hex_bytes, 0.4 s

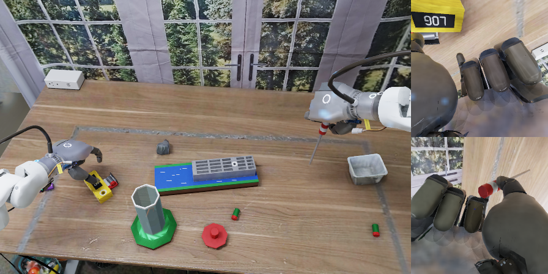R 302 593 544, 38 81 45, 67 9 -74, 12, tips -52 -152 228, -54 -177 230, -27 -144 133, -6 -146 124, 10 -148 125. L -334 811 550, 8 99 10, -12 -9 99, 56, tips -70 132 225, -70 201 225, -29 150 123, -9 152 120, 9 156 115. Camera 878, 0 76 65, 100 0 0

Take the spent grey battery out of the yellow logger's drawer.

800800800800800800FFF8008008008008008008008008008008008008008008007637C48167B06E22697B081D8377FD8147D77FF800800800800800800800800800
